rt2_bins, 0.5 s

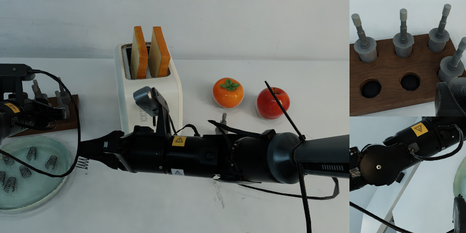R 319 151 160, 20 97 -16, 52 -25 -82, 14. L 479 295 101, 82 1 -57, 1 -100 0, 25. Camera 19 29 507, 73 -2 -68, -1 -100 2

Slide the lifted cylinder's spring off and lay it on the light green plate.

0 132 135 120 131 144 122 229 147 141 120 128 130 134 255
